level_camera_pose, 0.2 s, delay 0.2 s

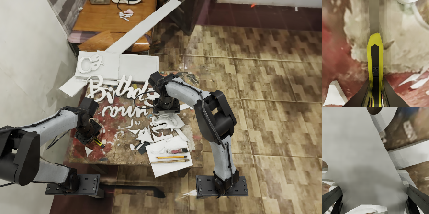R 36 845 432, 1 100 1, 100 -1 2, 74. L -300 870 310, -1 100 0, 61 0 79, 14. Camera 883, 1 88 48, 100 -1 0
R509711358501600501600499502074 L425718327499600500561500579014

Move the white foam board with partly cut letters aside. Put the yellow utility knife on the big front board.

R508707359498600504600502502070 L426710329502600509561492579009
